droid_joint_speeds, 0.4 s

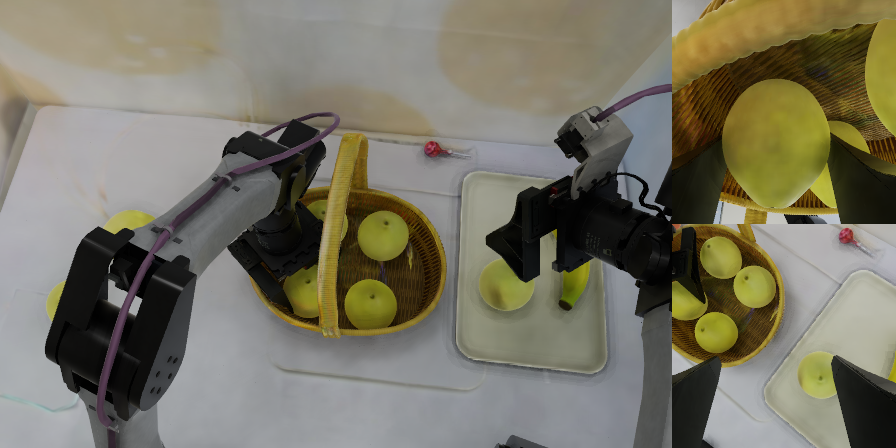R joints -20 67 69 -56 -44 -30, 276 -219 245, 64 51 -58, 50 -84 -18, 84. L joints -27 113 82 -65 11 -64, 260 28 54, -17 -13 -98, 62 -78 -1, 70. Camera 3 4 864, 40 -2 -92, -1 -100 2

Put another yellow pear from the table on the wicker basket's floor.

[0.00, 0.00, 0.00, 0.00, 0.00, 0.00, 0.03, -0.01, 0.00, -0.01, 0.01, 0.00, -0.01, 0.37]
